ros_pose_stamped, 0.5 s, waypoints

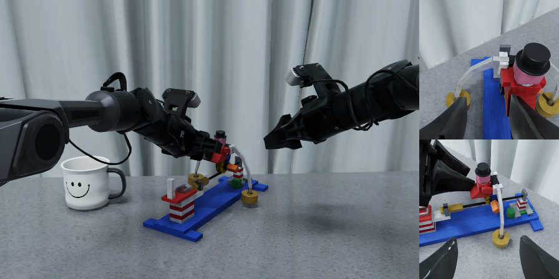R 460 -117 168, 66 58 -48, 67 -75 1, 52. L 555 25 113, 70 -47 -53, -56 -83 0, 37. Camera -287 31 369, 96 -3 -27, -3 -100 0
right_pose: {position: {x: 0.4595, y: -0.1166, z: 0.1676}, orientation: {x: -0.803, y: -0.310, z: -0.477, w: 0.177}}
right_gripper: {position: 0.0522}
left_pose: {position: {x: 0.5550, y: 0.0247, z: 0.1129}, orientation: {x: 0.837, y: -0.255, z: 0.464, w: 0.141}}
left_gripper: {position: 0.0366}

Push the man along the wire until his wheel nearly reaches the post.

right_pose: {position: {x: 0.4594, y: -0.1162, z: 0.1673}, orientation: {x: -0.803, y: -0.311, z: -0.477, w: 0.178}}
right_gripper: {position: 0.0527}
left_pose: {position: {x: 0.5704, y: 0.0075, z: 0.1137}, orientation: {x: 0.830, y: -0.257, z: 0.474, w: 0.147}}
left_gripper: {position: 0.0377}
